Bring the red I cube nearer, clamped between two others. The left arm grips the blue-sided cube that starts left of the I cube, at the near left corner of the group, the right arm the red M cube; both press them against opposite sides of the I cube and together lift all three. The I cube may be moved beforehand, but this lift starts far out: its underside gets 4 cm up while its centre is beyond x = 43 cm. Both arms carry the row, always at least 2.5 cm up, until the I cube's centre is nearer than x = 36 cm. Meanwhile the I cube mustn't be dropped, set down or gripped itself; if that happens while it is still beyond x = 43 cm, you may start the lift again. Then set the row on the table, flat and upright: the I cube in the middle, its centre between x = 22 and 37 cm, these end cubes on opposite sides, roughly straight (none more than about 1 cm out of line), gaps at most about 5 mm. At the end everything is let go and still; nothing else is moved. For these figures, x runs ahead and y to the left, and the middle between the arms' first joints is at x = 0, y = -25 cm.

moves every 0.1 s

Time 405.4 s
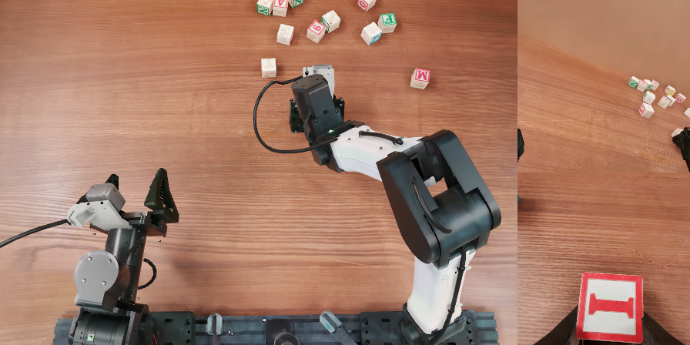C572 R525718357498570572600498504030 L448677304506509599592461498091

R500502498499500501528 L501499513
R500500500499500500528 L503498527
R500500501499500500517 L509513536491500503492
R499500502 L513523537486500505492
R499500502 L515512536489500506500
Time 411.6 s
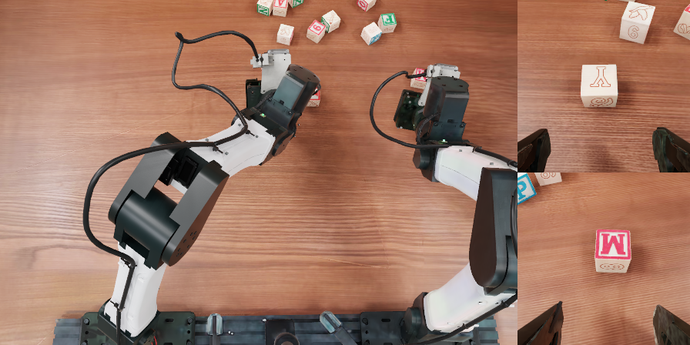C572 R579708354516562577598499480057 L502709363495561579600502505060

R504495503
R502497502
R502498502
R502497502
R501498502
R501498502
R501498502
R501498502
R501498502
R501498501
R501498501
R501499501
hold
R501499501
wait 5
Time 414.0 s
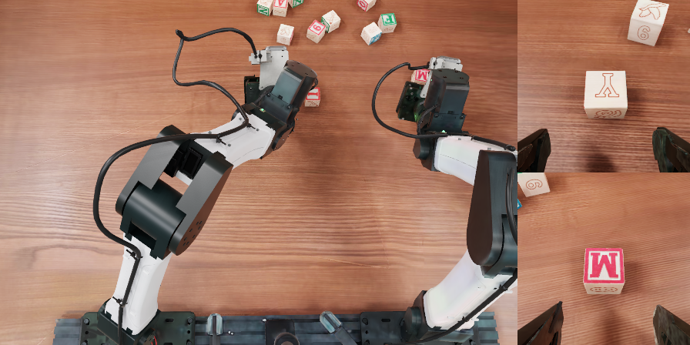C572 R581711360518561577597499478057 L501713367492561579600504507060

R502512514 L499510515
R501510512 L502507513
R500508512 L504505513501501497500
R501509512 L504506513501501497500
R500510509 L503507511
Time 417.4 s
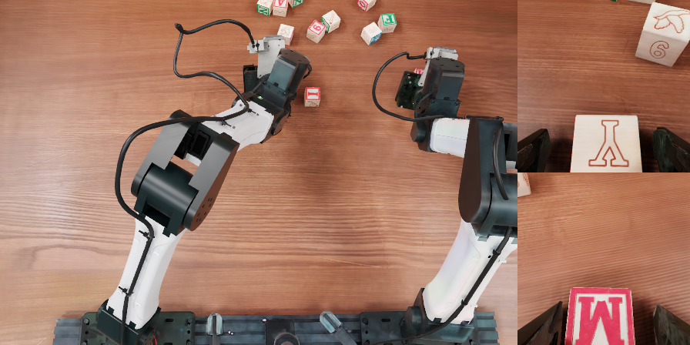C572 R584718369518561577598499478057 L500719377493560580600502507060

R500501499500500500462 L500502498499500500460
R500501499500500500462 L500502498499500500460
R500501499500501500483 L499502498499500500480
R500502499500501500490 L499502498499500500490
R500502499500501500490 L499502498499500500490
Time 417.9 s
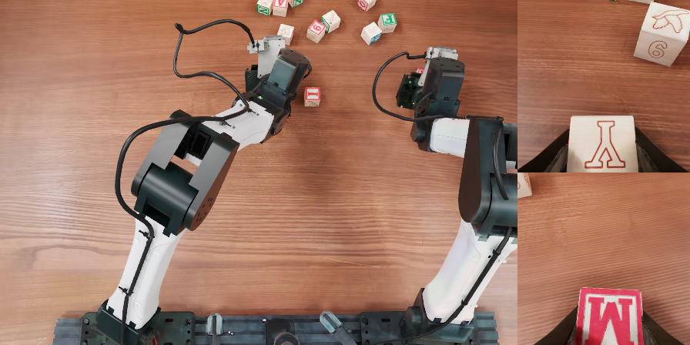C572 R584718370518561577598499478029 L501719377494560580600501507029

R500502499500500500490 L500502498499500500490
R497493497 L500493496
R494483496 L501484494
R491476495499492500490 L502480493499507500490
R489468496501484500490 L503477492500514500490
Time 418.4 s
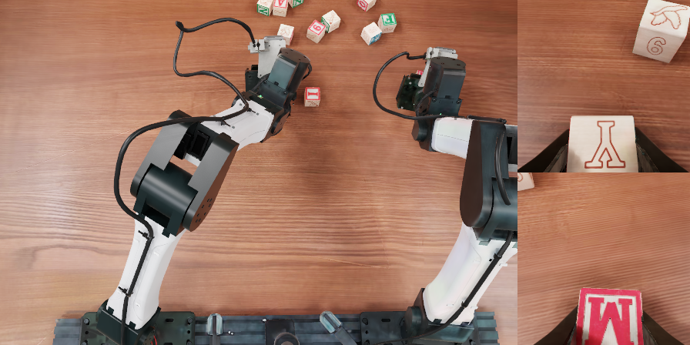C572 R582717368515564576598499482029 L501719376496562578600502504029

R483466498503477500490 L504474491501520500490
R481467496504474500490 L504471491502523499490
R477474492503472500490 L506469491502524499490
R473478490503471500490 L508469490502526499490
R471482488502471500490 L510471488502527499490
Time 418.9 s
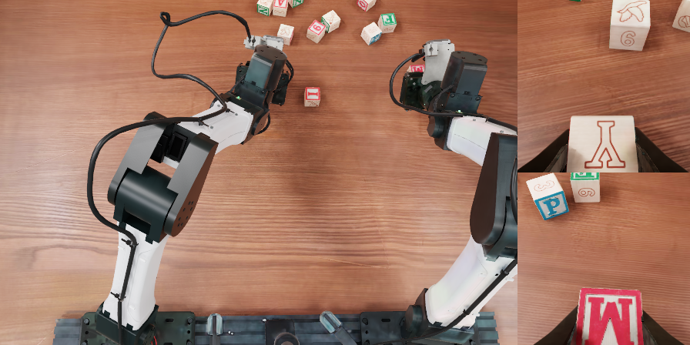C572 R576710367490563577599500513029 L501715374516563576597502477029

R471485487502470500490 L510473486502527499490
R471485487503470500490 L510474485503527498490
R472483489505470500490 L510474484503527498490
R472480491506470501490 L510475483503528498490
R472478493507471501490 L510476481503528498490
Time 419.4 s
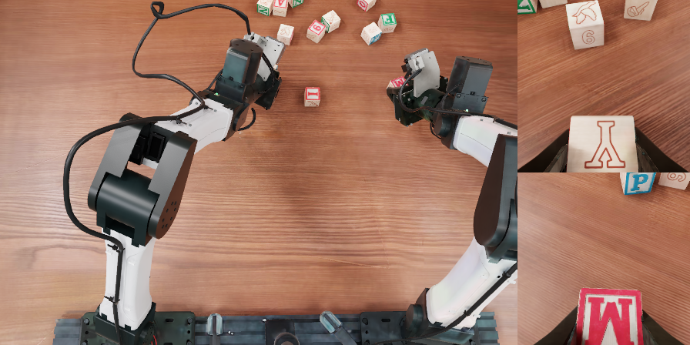C572 R566712361463565566589504546029 L502713370539564567586501449029

R473477495508471501490 L510479479503528498490
R473480494507471501490 L510480478503528498490
R473483494507470501490 L510482477502528497490
R474486494507470501490 L510480478503528497490
R473492493506470501490 L511478480504528497490
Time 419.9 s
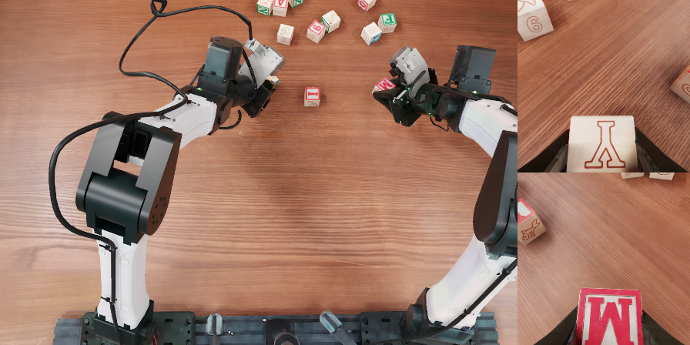C572 R557708357441563550567504574029 L503714363557566549566498425029

R472494492506470502490 L512477483505528496490
R472495494506470502490 L514475488507528495490
R470496496507470502490 L514479489507528495490
R469498498508470502490 L514488488505528496490
R469499499508470502490 L514497487504528496490
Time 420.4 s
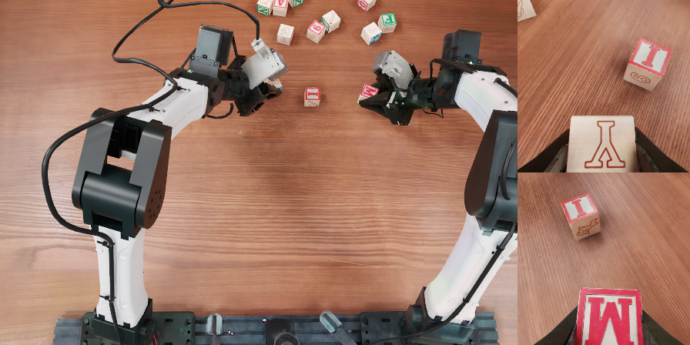C572 R548709354426563526538507592029 L505711359571564529539498408029

R471502501508470503490 L514500489504528496490
R472503504508470503490 L513499491504528496490
R474505506508472503490 L513497494505525495490
R477505506509476503490 L513497497507521494490
R480505506509480503490 L512497497506517495490
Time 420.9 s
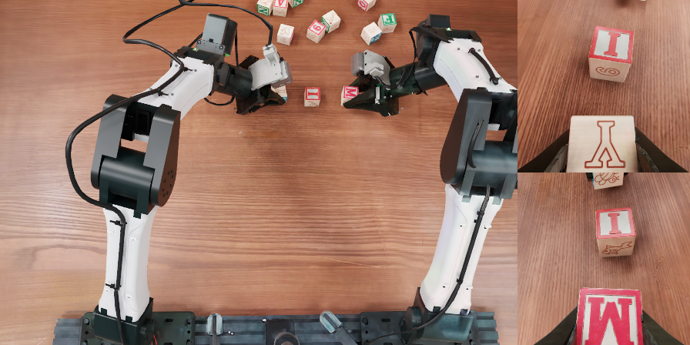C572 R540713355421561501505505600029 L508715357577564507511497401029

R483503505507487503490 L511498497504512496490
R486503504505493503490 L510497498503507496490
R487502502502496503490 L510497497502504496490
R487502502500498503490 L510498497500503496490
R486502502499499503490 L509500497500502497490
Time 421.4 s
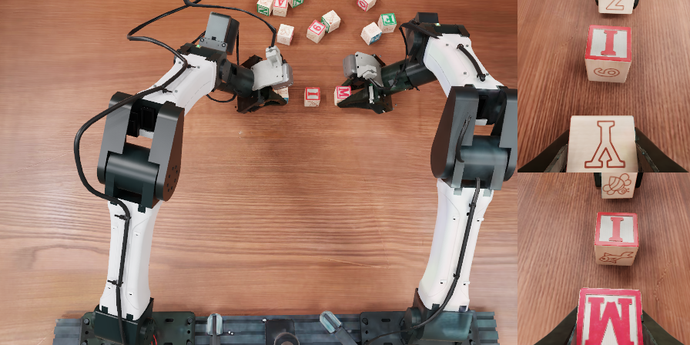C572 R537715357421561497497500600029 L509717357578563504505500400029

R486502502 L509501497499502497490
R488500502 L509498497499502497490
R491499501 L508496496499502497490
R492498501 L508493496500502497490
R493497501 L508493496500502497490
R493498501 L508493496500502497490
R493498501 L508493496500502497490
R493498501 L508493496500502497490
R493498500 L508493496499502497490
R493498500 L508493496499502497490
R493498500 L508493496500502497490
R493498500 L508493495499502497490
R493498500 L508494495499502497490
R493498500 L508494495499502497490
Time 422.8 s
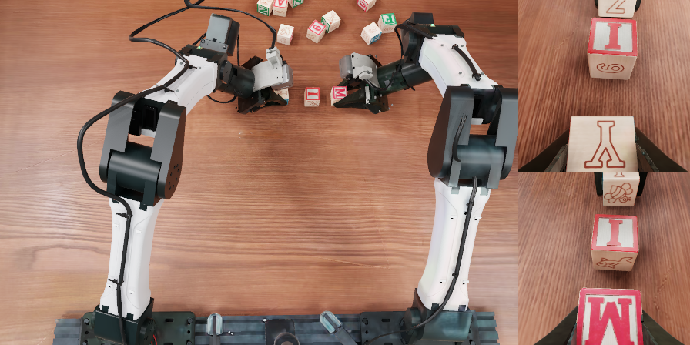C572 R536716357421561497496500600029 L509719358578563504505500400029

R493498500 L508493495499502497490
R493498500 L508493495499502497490
R495498500 L508493495499502497490
R497499500 L508494495499502497490
L508493495499502497490
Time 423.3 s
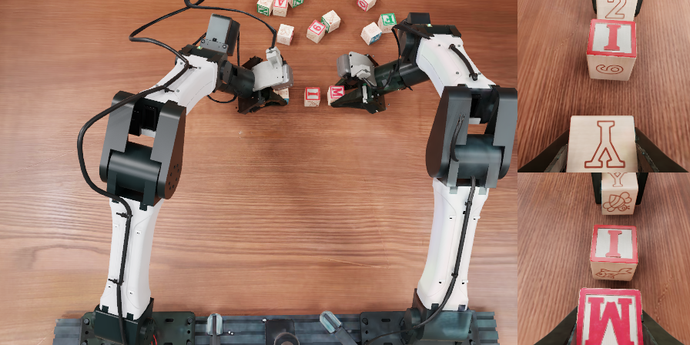C572 R534716357419559497497501600029 L510719358578562504505500400029

L507494495499502498490
L507494496
L507494496
L506495496
L506496495
L506495496
L506495496
L506495496
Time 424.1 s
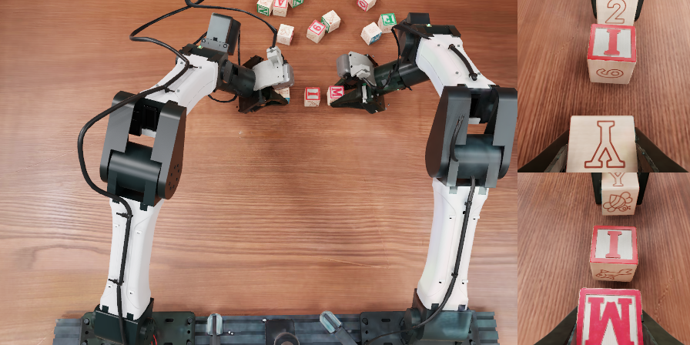C572 R534716357419559496497501600029 L510718358578562504505500400029

L506496495
L506496495
L505497496
L504497497
L503497497
L503497497
L503497497
L503497497
L503497497
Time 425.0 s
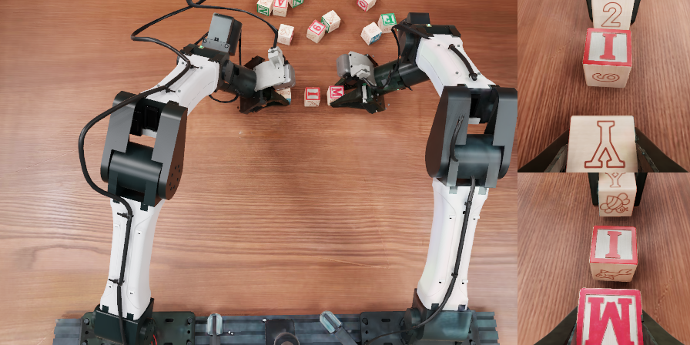C572 R534716357419559496497501600029 L511718357579562503504499400029

L503497498
L502497498
L502498499
L501498500
L501498500
L501498500
L501498500
L500498500
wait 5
R497504500 L506501501500501499490
R494508500499502500490 L511504501500502500490
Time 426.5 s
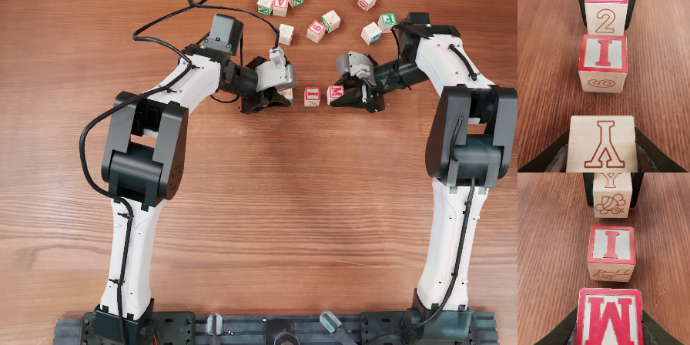C572 R534716358419559498497499600029 L512717357579561502503500400029

R492512498498503500490 L516507501500504500490
R492514492495503500490 L516512499498504500490
R494512488493503500490 L511513498498503500490
R494506491495502500490 L508510499
R493505490496501498490 L507506500
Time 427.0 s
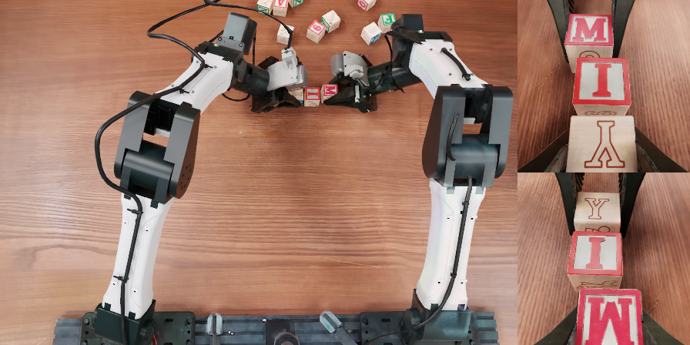C572 R531718360418557501500499600029 L517719357580561498499499400029

R493505490496500497490 L507503500
R493504488496499496490 L508504498500501501490
R493502488497499496490 L508504497
R491501488498498496490 L510503496500501500490
R491500488498498496490 L510502496
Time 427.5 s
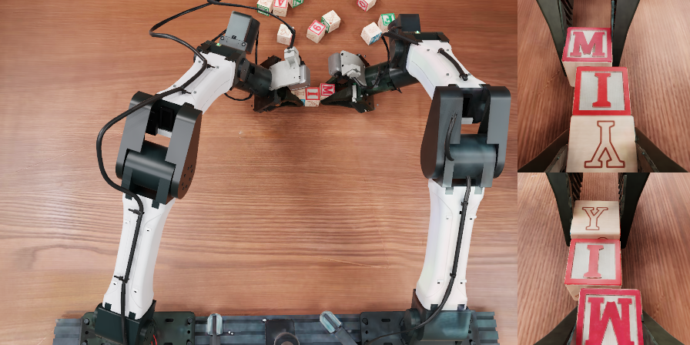C572 R530718360418557501501500600029 L518718357580561498498499400029

R491500488498498496490 L510502495
R491500488498498497490 L510502495
R491500488498498497490 L510503495
R491500488498497497490 L510503495
R491500488498497497490 L510502495
R491500488498497497490 L510502495
R491500489499497497490 L510502495
R491500489499497497490 L510503495
R491500488499497497490 L510502495
R491500488498497497490 L509502495
R491500488498497497490 L509502495
R491500488499497498490 L509502495
R491500489499497498490 L509502495
R491500488498497497490 L509502495
R500499490498498498490 L500500496
R509498493499498498490 L491499497
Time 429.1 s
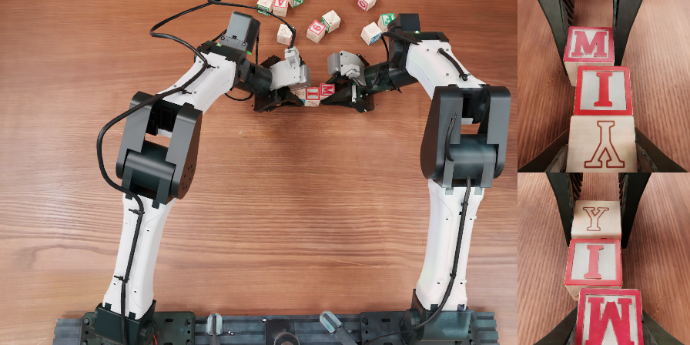C572 R530718359418558500500500600030 L518718357579561499499499400029

R519496496499498498490 L481497498
R527495502 L473495500
R525498506504499498490 L475495503
R526498504504500498490 L472490506503499500490
R522496500 L471487505502498500490
